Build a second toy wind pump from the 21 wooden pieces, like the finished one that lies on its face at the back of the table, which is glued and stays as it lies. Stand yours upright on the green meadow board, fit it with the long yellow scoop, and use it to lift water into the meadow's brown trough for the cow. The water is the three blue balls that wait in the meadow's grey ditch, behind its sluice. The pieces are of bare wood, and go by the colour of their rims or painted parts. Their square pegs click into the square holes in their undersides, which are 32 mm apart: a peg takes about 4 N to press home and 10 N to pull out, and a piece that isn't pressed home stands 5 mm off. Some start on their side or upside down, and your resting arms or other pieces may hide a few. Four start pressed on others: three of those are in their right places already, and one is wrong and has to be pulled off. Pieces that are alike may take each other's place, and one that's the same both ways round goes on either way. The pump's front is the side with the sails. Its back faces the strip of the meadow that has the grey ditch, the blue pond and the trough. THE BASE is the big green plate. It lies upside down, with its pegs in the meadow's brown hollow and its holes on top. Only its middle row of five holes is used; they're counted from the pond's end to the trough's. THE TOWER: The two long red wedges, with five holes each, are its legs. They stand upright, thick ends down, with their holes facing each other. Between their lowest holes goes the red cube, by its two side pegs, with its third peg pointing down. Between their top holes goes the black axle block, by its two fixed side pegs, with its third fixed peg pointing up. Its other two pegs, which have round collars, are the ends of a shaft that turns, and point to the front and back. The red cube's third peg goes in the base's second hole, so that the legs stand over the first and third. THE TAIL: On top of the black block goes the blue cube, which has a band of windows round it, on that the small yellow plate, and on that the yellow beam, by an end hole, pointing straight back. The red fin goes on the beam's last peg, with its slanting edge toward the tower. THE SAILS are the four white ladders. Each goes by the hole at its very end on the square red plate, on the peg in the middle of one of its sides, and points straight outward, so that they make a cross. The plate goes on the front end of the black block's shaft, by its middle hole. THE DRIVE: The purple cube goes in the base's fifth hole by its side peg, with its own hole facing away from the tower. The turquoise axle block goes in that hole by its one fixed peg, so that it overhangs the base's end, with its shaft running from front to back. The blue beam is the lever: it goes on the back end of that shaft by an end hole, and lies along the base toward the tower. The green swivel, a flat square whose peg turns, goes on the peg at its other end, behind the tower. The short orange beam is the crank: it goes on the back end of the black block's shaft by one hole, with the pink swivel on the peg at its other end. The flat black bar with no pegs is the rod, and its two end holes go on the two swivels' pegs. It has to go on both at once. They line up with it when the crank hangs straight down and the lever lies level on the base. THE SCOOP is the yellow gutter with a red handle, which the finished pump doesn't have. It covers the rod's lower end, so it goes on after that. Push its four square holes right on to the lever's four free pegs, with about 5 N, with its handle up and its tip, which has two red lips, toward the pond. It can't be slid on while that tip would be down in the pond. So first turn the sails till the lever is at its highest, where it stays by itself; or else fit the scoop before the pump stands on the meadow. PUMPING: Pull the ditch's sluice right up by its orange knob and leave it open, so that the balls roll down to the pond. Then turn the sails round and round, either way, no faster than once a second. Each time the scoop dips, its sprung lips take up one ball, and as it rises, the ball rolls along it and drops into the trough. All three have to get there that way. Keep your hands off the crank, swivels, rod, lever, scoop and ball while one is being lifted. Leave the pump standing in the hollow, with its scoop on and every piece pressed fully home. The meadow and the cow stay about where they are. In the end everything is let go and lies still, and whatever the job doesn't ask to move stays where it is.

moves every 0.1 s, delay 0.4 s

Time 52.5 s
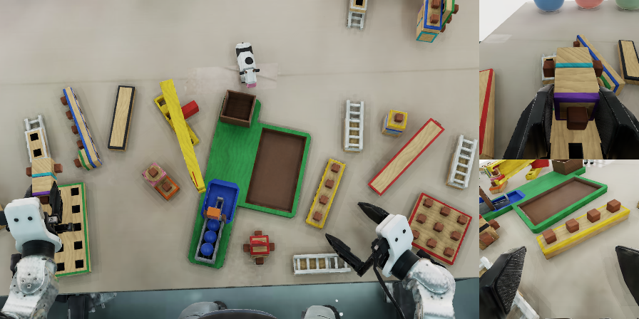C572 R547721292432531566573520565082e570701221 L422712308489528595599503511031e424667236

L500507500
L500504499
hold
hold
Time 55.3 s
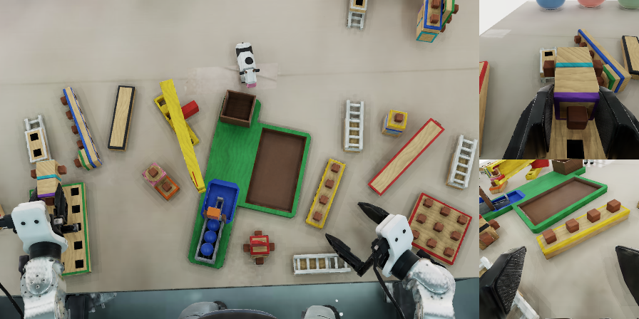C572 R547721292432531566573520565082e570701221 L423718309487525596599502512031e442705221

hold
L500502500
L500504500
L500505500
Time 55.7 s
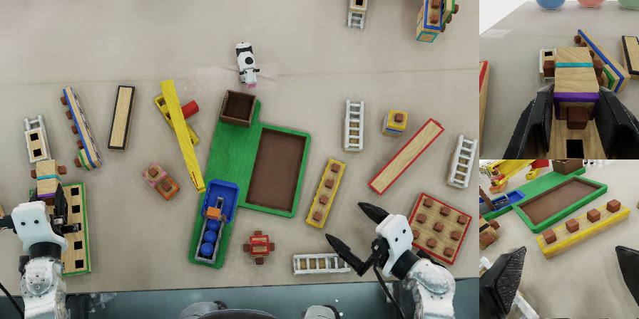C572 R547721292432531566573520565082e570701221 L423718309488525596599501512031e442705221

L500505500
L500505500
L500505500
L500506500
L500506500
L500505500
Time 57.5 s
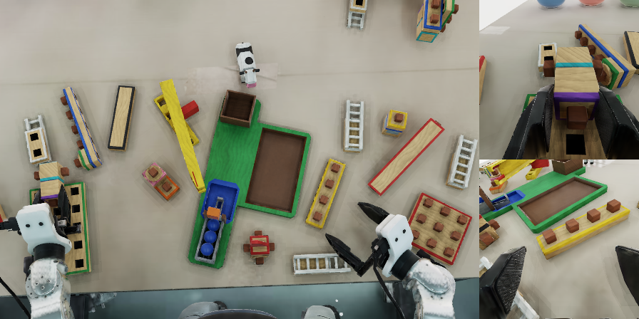C572 R547721292432531566573520565082e570701221 L423721309487524596599502513031e444707221

L500515496495499498490
L500515496495499498490
L501515495495499498490
L501515495495499498490
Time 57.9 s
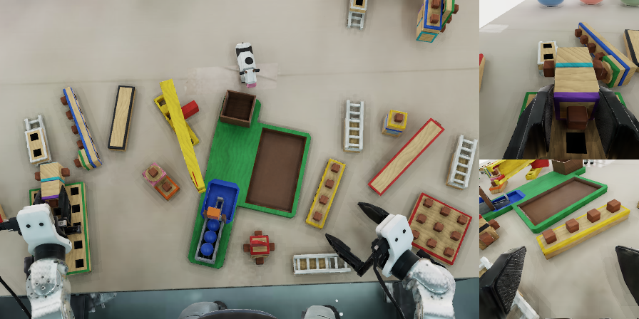C572 R547721292432531566573520565082e570701221 L423722309487524596599502513031e444707222

L500515495495499498490
L500515495495499498490
L500515495495499498490
L501515495495499498490
L501515495495500498490
L500517494494499498490
L500520494493499498490
L500522493492499498490
L500524492491499498490
L500523492491499498490
L500523492491499498490
L500522492492499498490
L500522492492499498490
L500521493492499498490
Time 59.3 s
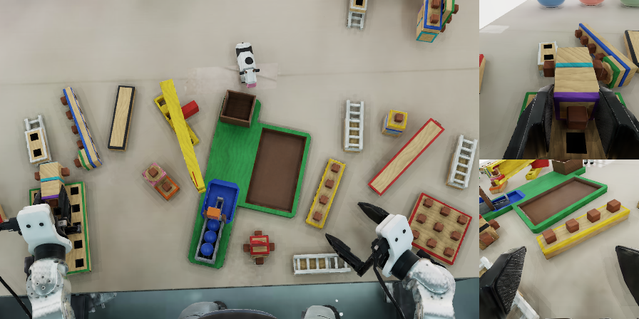C572 R547721292432531566573520565082e570701221 L423722309487523596599502513031e444707222

L500521493492499498490
L500522493492499498490
L499522492492499498490
L499522492492499498490
L500522492492499498490
L500516494494499498490
L500511496496500499490
L501506497498500499490
L501502498500500500490
L500503497
L500504497
L500504497
L500505498
L500505498
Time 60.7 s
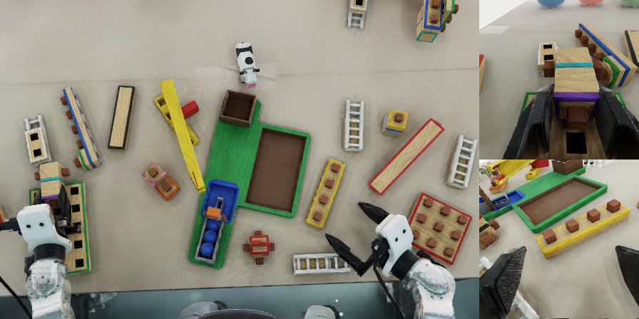C572 R547721292432531566573520565082e570701221 L423722309487523596599502513031e444707222

L500505498
L500504498
L500504498
L500504498
L500504499
L500503499
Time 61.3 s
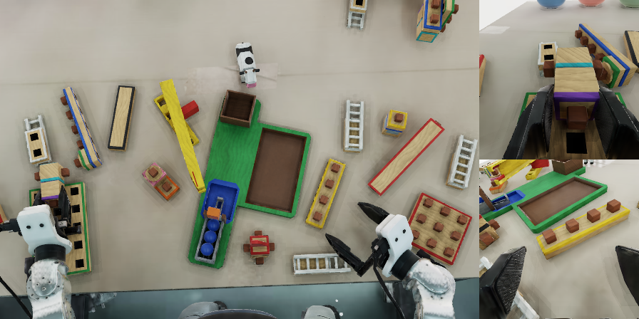C572 R547721292432531566573520565082e570701221 L423722309487523597599502513031e444707221

L500503499
L500503499
L500502500
L500502500
L500502499
L496495498499495499490
L492488497499490499490
L487478495500485499490
L483469495502482500490
L484462497504480501490
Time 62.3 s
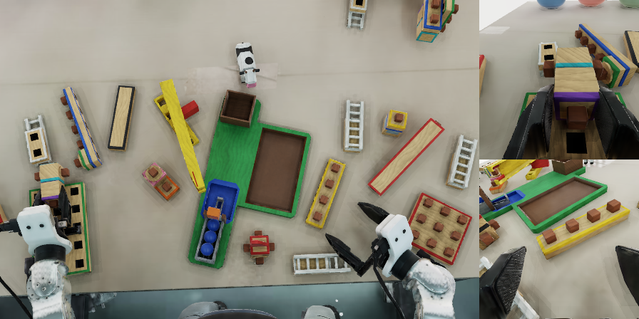C572 R547721292432531566573520565082e570701221 L423722309487523596599502513031e444707221

L488458499505480501490
L493463498505480501490
L496468497505479501490
L502475497504479502490
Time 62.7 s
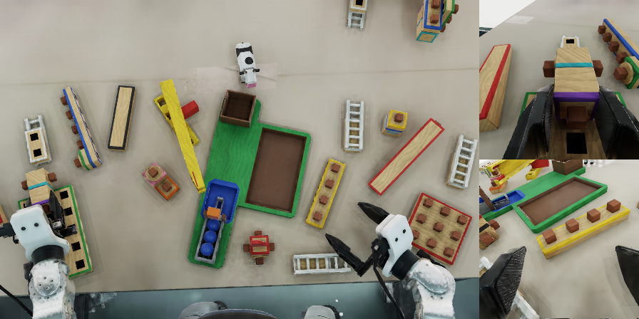C572 R547721292432531566573520565082e570701221 L418719306469529590595503532031e445708221

L507479497504479502490
L514486496504480502490
L517489496504479503490
L524496496504479503490
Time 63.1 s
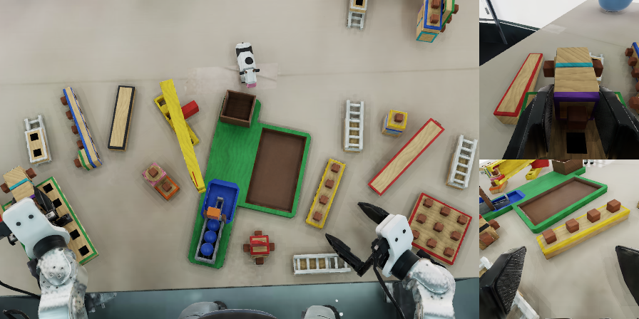C572 R547721292432531566573520565082e570701221 L415711304446528579583503556031e448710227

L527499498504480503490
L520498500504487503490
L517496501505490504490
L516497501505490503490
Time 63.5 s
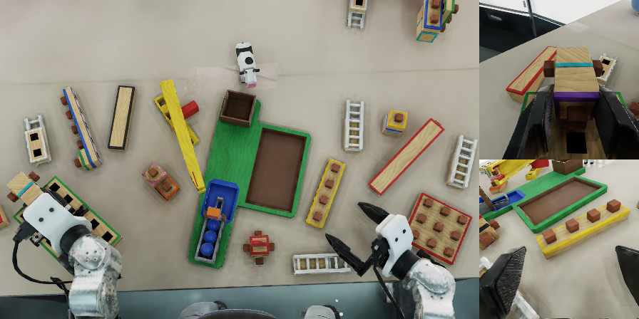C572 R547721292432531566573520565082e570701221 L420710302427528562566504575031e457714234

L519499503506491502490
L513495504506494502490
L509495504506496502490
L507495505506498501490
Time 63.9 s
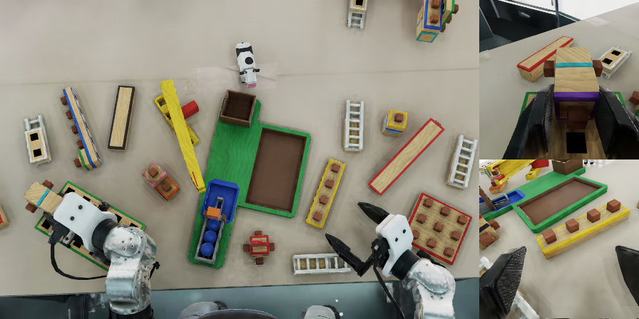C572 R547721292432531566573520565082e570701221 L426714300416527547551507586031e465715237

L507497505506498501490
L507496505506498501490e510499503
Re500500500 L506494505505499501490e506499504
L505493506505499501490
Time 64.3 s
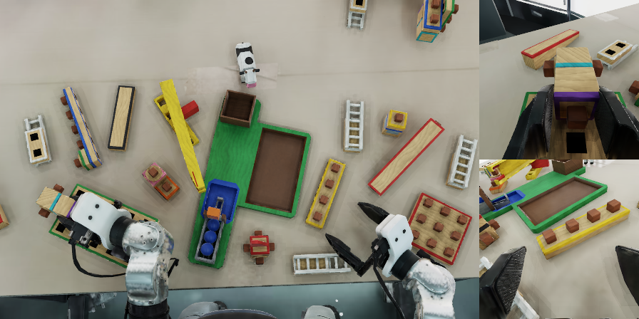C572 R547721292432531566573520565082e570701221 L430717300412526540543507590031e470715238

L504493507506500501490
Re500500500 L506493506506500501490e500499503
L506492506506500501490
L505492506506500501490
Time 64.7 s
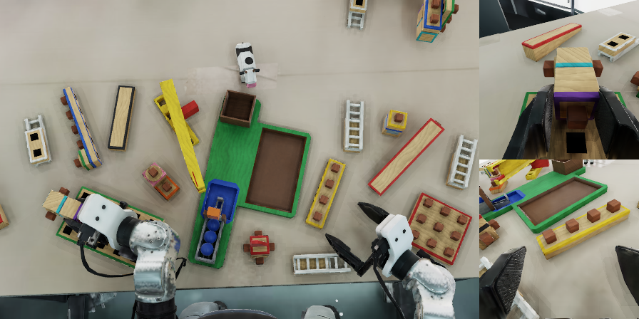C572 R547721292432531566573520565082e570701221 L431719299411526537541508591031e472715238

L504492506506501500490
L504490506506501500490
L504490506505501500490
L504489506505501500490
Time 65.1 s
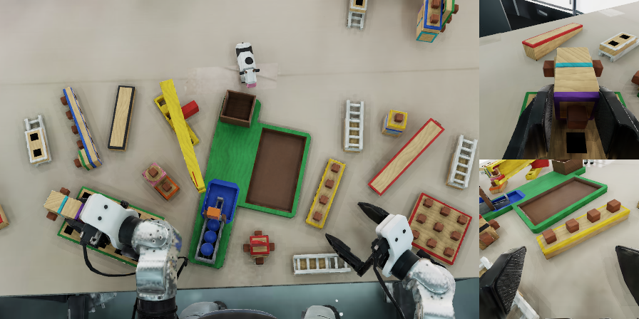C572 R547721292432531566573520565082e570701221 L431720299410525536539507592031e472715238

L504490506505501500490
L503491505505501500490
L502494503503501500490
L501496502
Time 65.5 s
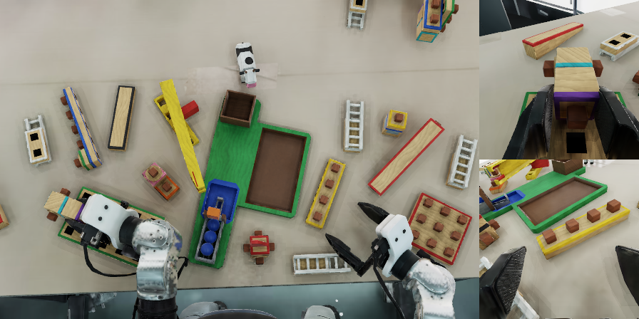C572 R547721292432531566573520565082e570701221 L431721300410525536539507592031e472715238

L501498501
hold
hold
hold
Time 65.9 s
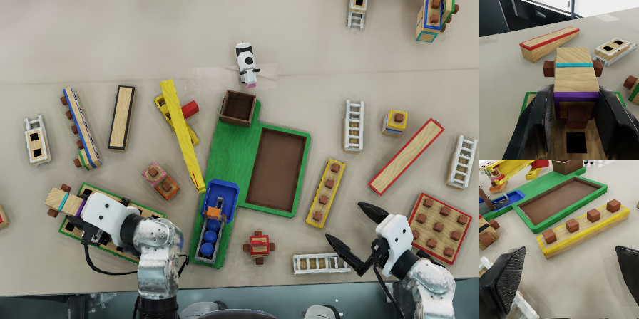C572 R547721292432531566573520565082e570701221 L432719301411524538540503592031e472715238

L499502501
L499505503
L499507502
L499507501
L499506500
L499506499
Re500500500 L499505499e499500499
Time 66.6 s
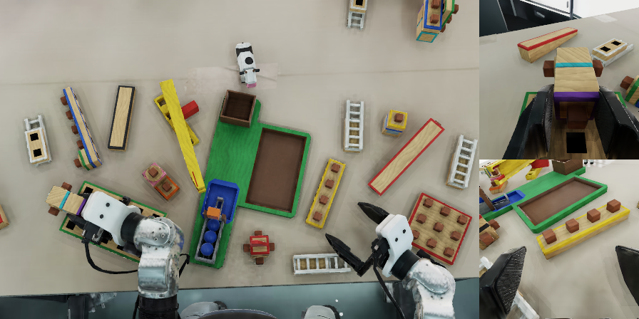C572 R547721292432531566573520565082e570701221 L432719301411524539540503591031e472715239

L499505499
L499506498
L499505498
L499504499
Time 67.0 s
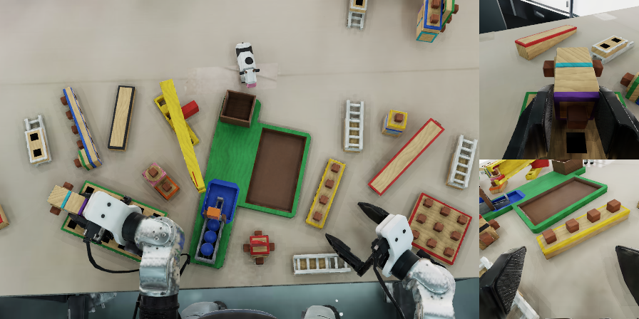C572 R547721292432531566573520565082e570701221 L432720302411524539540503591031e472715239

L499503499
L499503499
L499502499
L499502499
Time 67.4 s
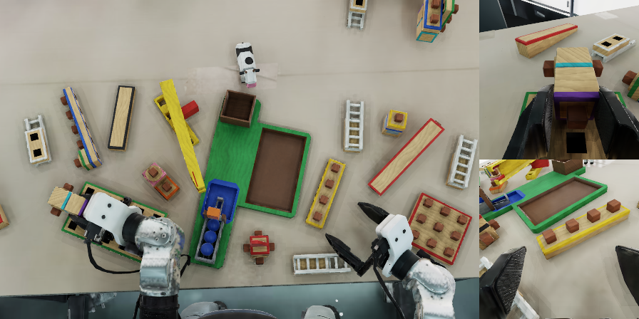C572 R547721292432531566573520565082e570701221 L432721302411523538540503592031e472715239

L499502499
L499502499
L499502499
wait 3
R500500500500500500473 L500501500500500499523
R500500500500500500473 L500501500500500499523
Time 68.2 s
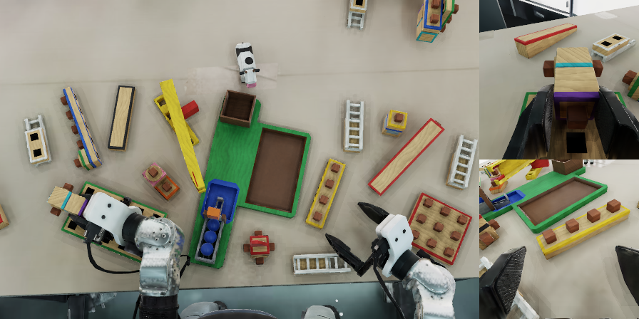C572 R547721292432531566573520565082e570701221 L432722302411523539540503591031e471715238

R500500500500500500486 L501501500500500499518
hold
hold
hold
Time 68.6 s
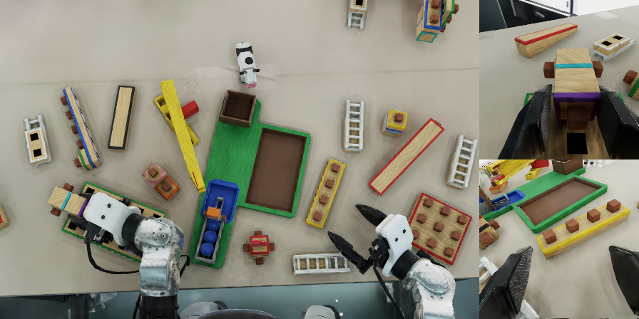C572 R547721292432531566573520565070e570701221 L432722302411523539540503591035e471715238

hold
R499498497500496498500 L500496500
R497497494500492495500 L500491500
R496495491500487492500 L500487501
R494495488500484491500 L500485501
R494495487500482490500 L500484501
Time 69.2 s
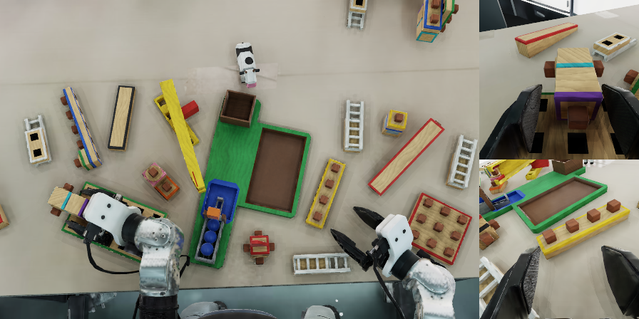C572 R547721292432531566573520566056e570700221 L432722302411524538540503592053e472715238

R493494487500481490500 L500484501
R494494487500481490500 L500482501501502500500
R494494487500482490500 L500482501500503500500
R494494487500482489500 L501484501500505500500e504500501
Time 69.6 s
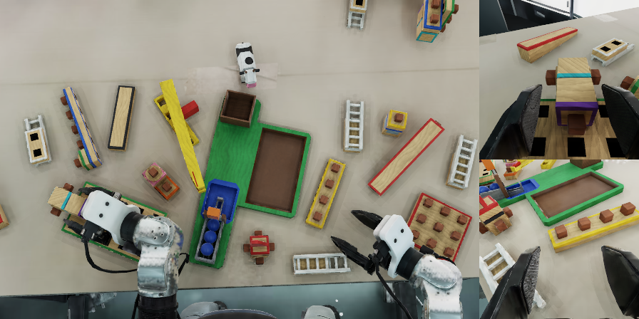C572 R546719289425537555563514576056e574697222 L432718301411524538540503592053e471715239

R494494487500481489500 L501487501500506500500e505500500
R495494487500481489500 L500490500501505500500
R496494487500482490500 L499492500501505501500
R496494487500482490500 L500495499500504501500
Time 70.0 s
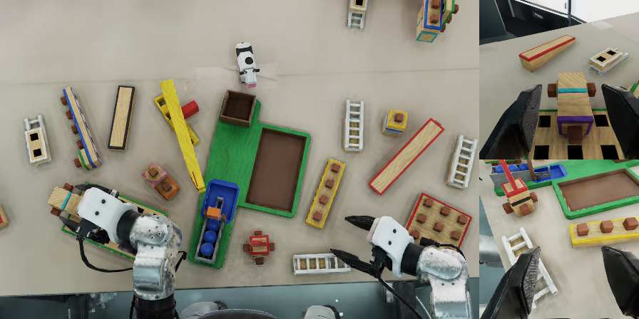C572 R545717284420547537545507589056e578693225 L432713302412524541543503590053e471715240

R496495487500482490500 L500496500500505501500
R497497492500488493500e508483508 L501497501500503500500
R498498493500490493500e508483508 L501498501500503500500
R496498493500490495500 L502498501500503500500
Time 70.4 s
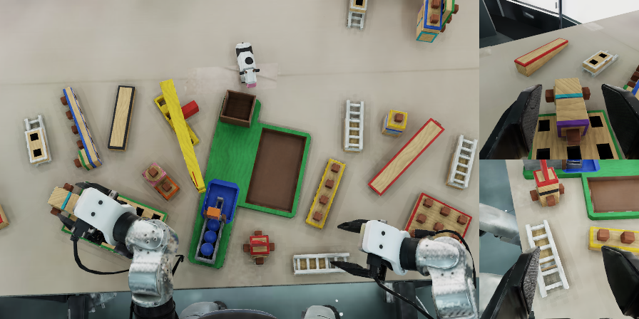C572 R543714280420557519524503597056e581688228 L433710302415525546548502588053e472715240

R496497495500492496500 L501498501501503500500
R497501497500494497500 L501499501500503500500
R498504498500496497500
R498506498500496497500e503492505 L501498501500503500500
